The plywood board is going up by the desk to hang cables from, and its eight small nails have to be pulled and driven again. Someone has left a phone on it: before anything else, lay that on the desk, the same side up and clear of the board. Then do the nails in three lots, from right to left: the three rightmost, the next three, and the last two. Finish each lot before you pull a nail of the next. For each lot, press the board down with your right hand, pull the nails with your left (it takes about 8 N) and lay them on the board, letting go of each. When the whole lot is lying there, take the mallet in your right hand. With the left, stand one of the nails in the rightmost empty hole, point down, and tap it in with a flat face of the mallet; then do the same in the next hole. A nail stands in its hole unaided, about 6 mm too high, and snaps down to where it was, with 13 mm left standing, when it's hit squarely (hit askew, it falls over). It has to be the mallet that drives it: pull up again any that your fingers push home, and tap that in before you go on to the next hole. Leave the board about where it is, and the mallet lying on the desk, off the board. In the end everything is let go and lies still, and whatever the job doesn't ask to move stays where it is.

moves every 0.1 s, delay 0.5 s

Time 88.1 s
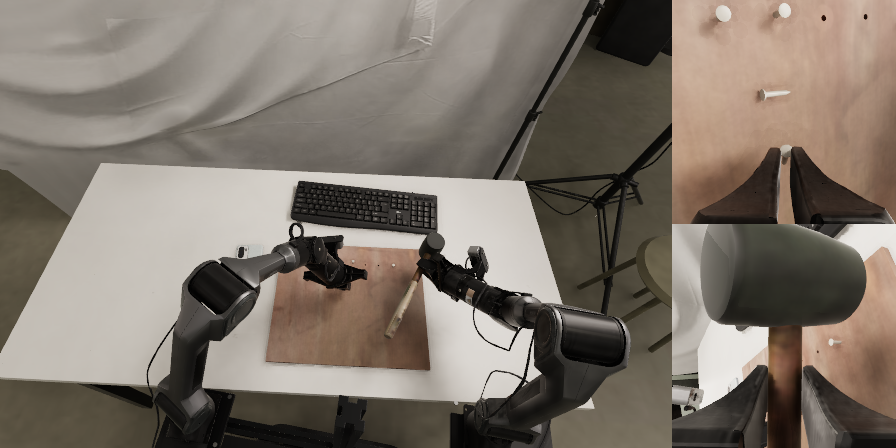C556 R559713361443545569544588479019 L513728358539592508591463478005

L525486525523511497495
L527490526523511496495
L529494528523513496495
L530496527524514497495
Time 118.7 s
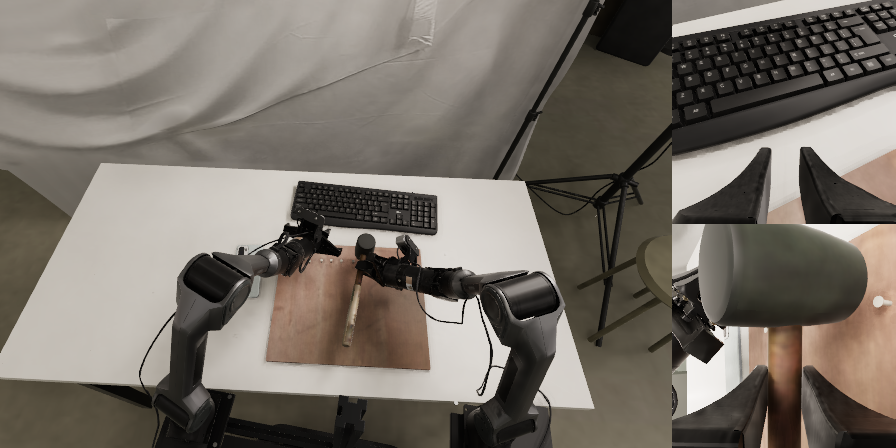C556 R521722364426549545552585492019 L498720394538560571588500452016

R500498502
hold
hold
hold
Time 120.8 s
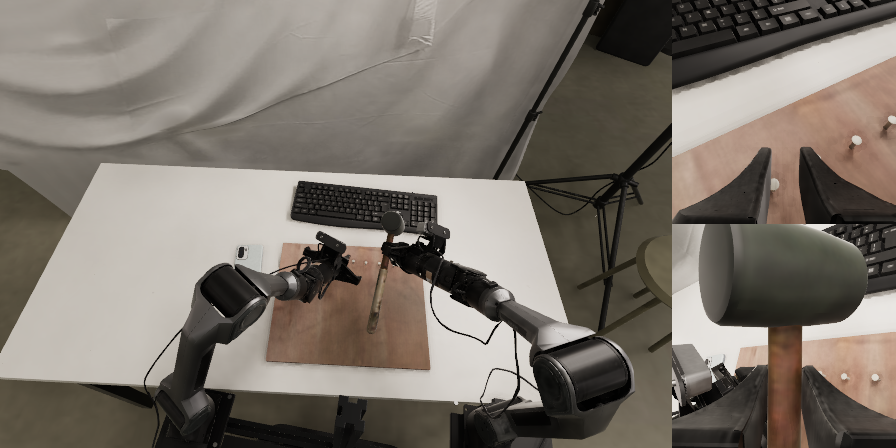C556 R539696366449550570577563512019 L514726375544562565583500444016

R534500497503508484490 L503493506503500499500
R539502498501510483490 L503493505503500499500
R544503497500511481490 L503494505
R538505498499510484490 L502495504
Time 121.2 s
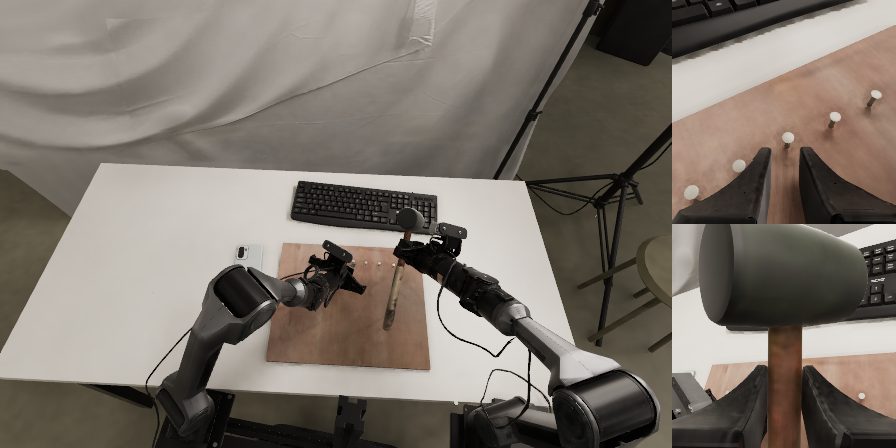C556 R548691364461551577585551510019 L515732373543564564583501444016

R541509497496511483490 L502497502
R544513496495512482490
R547517495493513478490
R548520496491513478490
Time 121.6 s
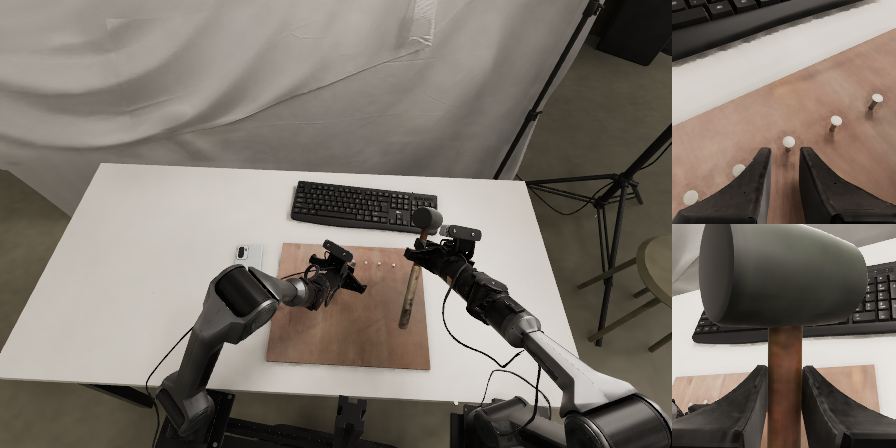C556 R560687363478552583594534503019 L516731374543562565583501444016

R544525496489512477490
R541529496487510477490
R537533497485509477490
R534533498484507477490
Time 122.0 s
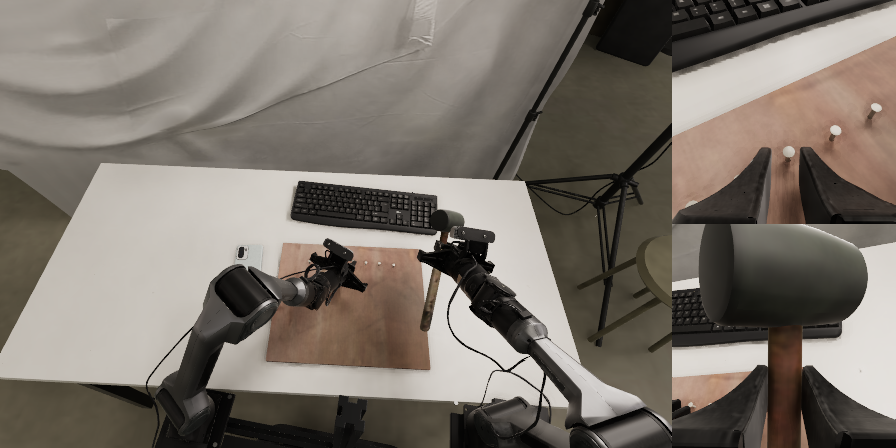C556 R571689361494557582598520493019 L516730375544562566583501444016

R531534498483506477490
R528535497482505477490
R525537496481504477490
R524537496481503477490
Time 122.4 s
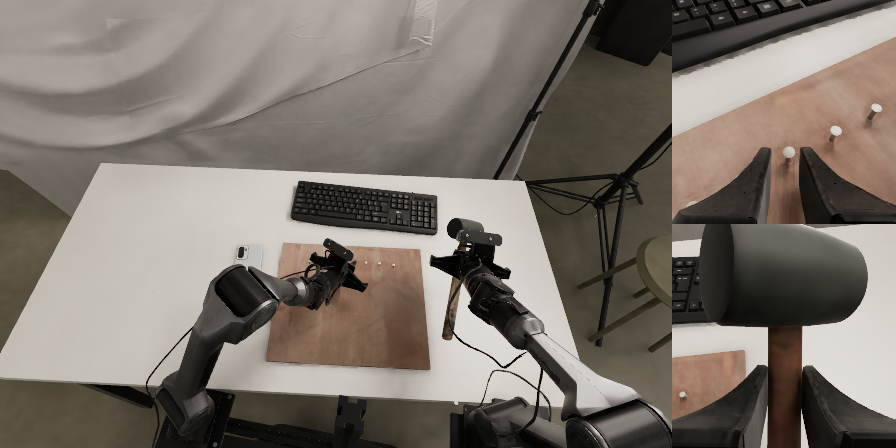C556 R582696359514567573598500481019 L516730375544562566583501444016

R523538496481502477490
R521535496482501478490
R518524496487501482490
R516519495489500484490
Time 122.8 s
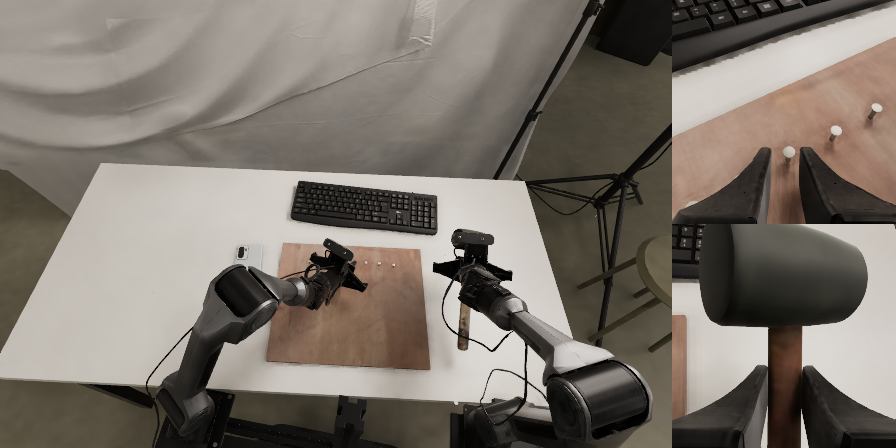C556 R588707358529575559596479479019 L516730375544562566583501444016

R515517496490500485490
R515516496490500485490
R515514495491500485490
R515511495492500486490
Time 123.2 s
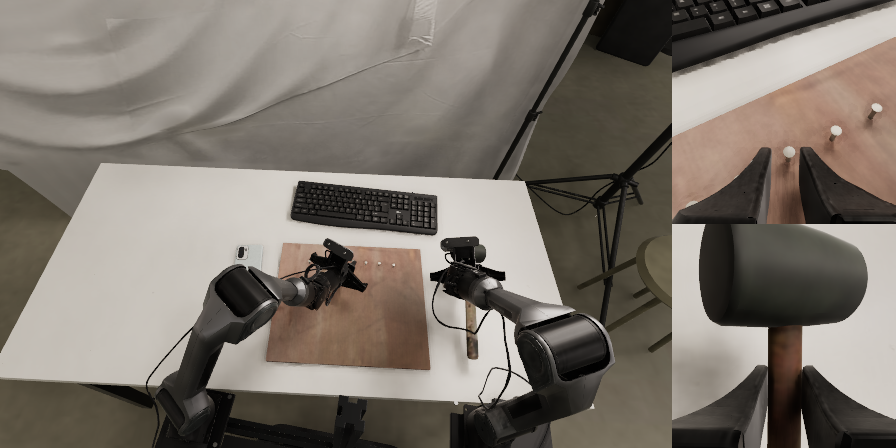C556 R592719358541580544591462485019 L516730375544562566583501444016

R514507495494500488490
R513505495496500489490
R513505495497500490490
R513506495497501491490
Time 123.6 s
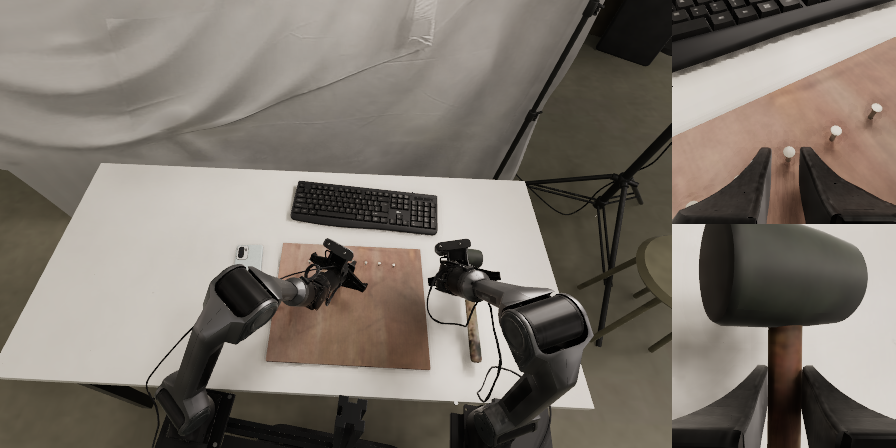C556 R592724358546581538589455489019 L516730375544562566583501444016

R513508495497502491490
R512506495498501492490
R511503495498501492490
R510500495498501492490
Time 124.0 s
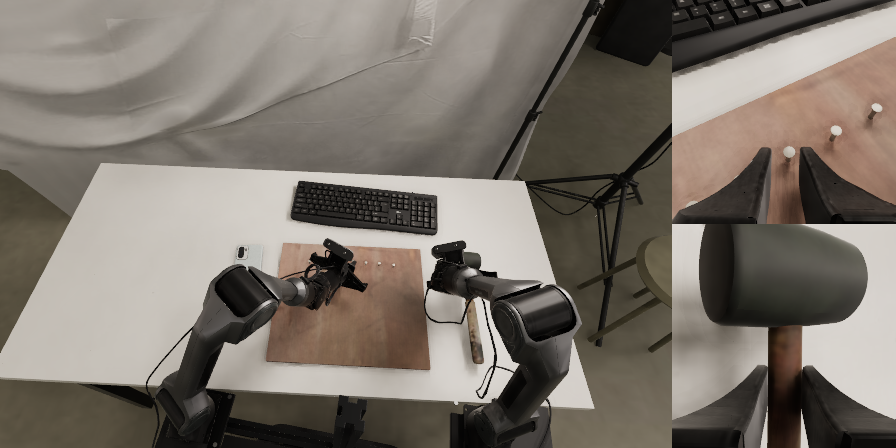C556 R593727358548580536587452492019 L516730375544562566583501444016

R511500495498501492490
R511500495498501492490
R511500495498501492490
R510499495498501493490
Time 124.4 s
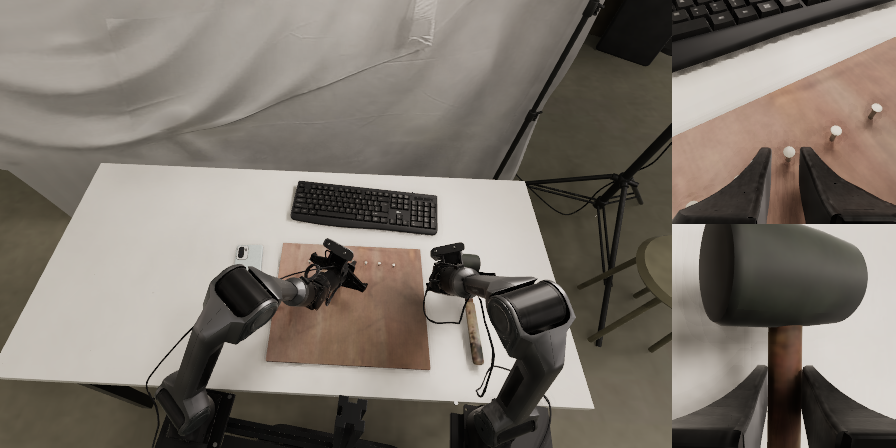C556 R593729358549580535587451492019 L516730375544562566583501444016

R508499496499501495490
R506499497499501497490
R503500498
R502500498
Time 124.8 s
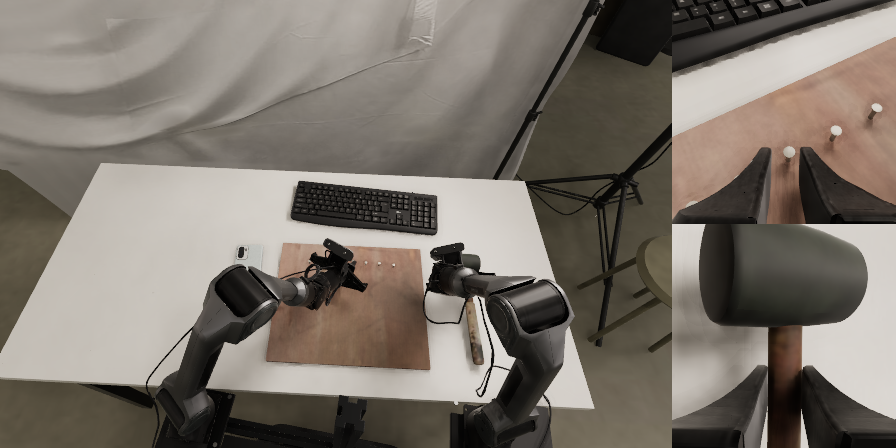C556 R594729358550579534586449492019 L516730375544562566583501444016

hold
hold
hold
hold
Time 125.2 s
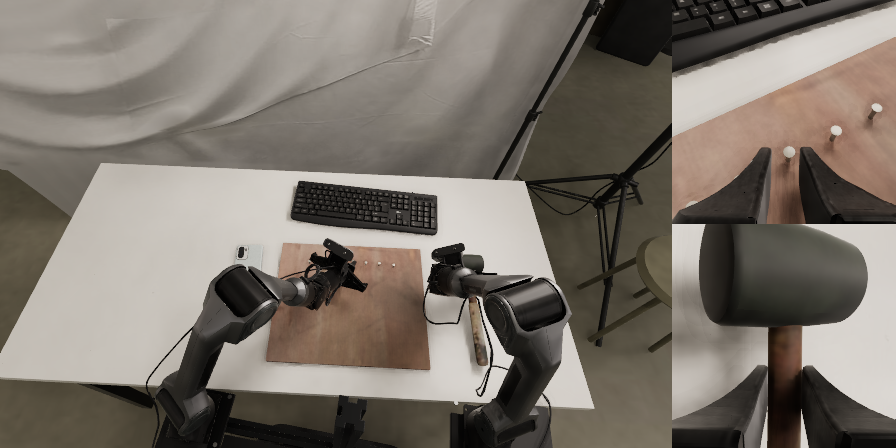C556 R596729357554577533583445492019 L516730375544562566583501444016

R500506498
R500509498
R499511499
R498511500
R498510501
R497509502
